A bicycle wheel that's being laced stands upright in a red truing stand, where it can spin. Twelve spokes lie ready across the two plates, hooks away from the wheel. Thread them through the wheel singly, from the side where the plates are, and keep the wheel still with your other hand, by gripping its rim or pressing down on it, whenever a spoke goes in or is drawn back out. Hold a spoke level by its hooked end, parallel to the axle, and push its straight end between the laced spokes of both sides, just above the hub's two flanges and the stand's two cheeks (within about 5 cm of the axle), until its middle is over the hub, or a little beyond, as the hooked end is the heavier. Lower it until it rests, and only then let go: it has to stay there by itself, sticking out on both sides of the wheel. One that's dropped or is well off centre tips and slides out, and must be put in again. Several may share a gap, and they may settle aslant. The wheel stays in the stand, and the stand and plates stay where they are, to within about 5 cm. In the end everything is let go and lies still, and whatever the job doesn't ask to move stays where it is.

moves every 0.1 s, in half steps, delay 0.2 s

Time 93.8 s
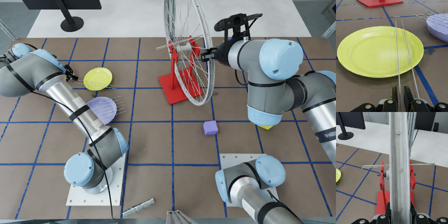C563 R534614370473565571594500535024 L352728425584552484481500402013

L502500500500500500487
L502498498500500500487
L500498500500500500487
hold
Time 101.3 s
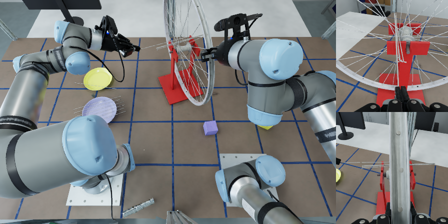C563 R534614370473565571594500535024 L467646406578555531537500407004

L546500517
L546498519
L542498517
L542498517
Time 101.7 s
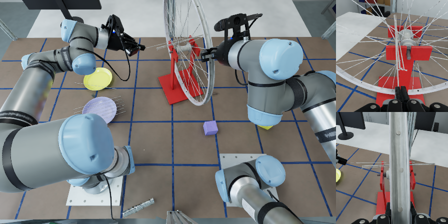C563 R534614370473565571594500535024 L473646408578555531537500407004

L542498517
L542498517
L542498517
L538498515
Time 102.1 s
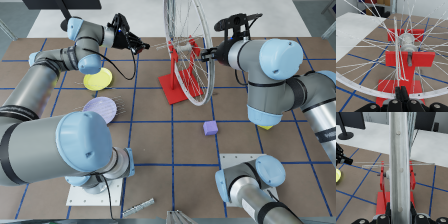C563 R534614370473565571594500535024 L477646410578555531537500407004

L536500515
L532500514
L530500512
L526498512
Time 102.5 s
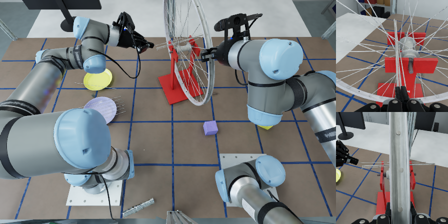C563 R534614370473565571594500535024 L482646412578555531537500407004

L524498510
L522498510
L520498508
L516500506
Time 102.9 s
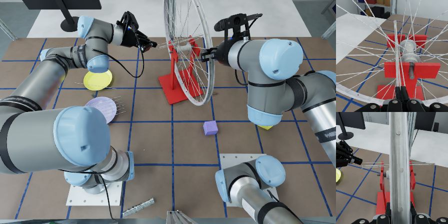C563 R534614370473565571594500535024 L485646413578555531537500407004

L514500506
L512502504
L512502502
L512504502
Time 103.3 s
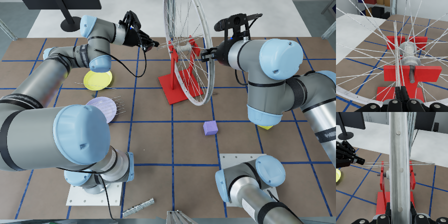C563 R534614370473565571594500535024 L487646413578555531537500407004

L512504502
L510504500
L510504500
L508504500
